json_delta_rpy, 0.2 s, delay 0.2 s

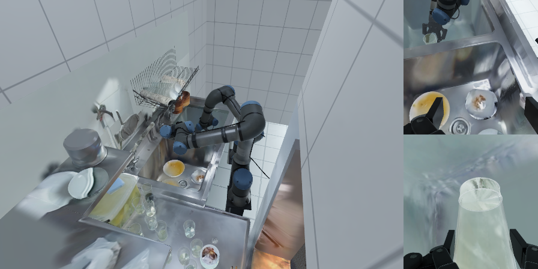R 455 -578 178, 48 52 -71, -74 67 -1, 62. L 400 -78 609, -25 -62 -74, -93 38 -1, 87. Camera 145 985 1604, 10 -75 -66, -99 -13 0

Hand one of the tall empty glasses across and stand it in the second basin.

{"right": {"position": {"x": -1.9, "y": 0.5, "z": -8.6}, "rotation": {"roll": 0.0, "pitch": -0.5, "yaw": 0.6}, "grip": 0.25}}
